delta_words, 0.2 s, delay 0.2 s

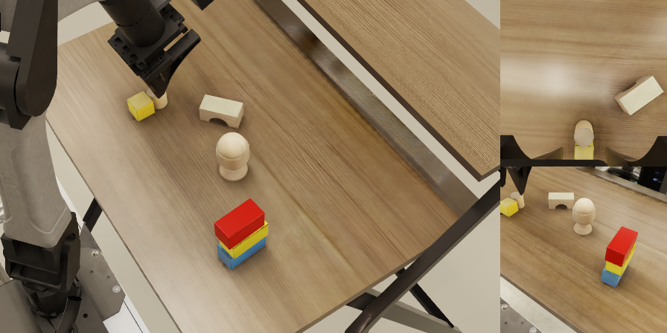R -156 840 733, 26 94 20, 62 -1 -79, 55. Camera 900, 0 82 57, 100 0 0

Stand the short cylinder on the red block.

R right 8 down 30 away 9 cw 2 close 1
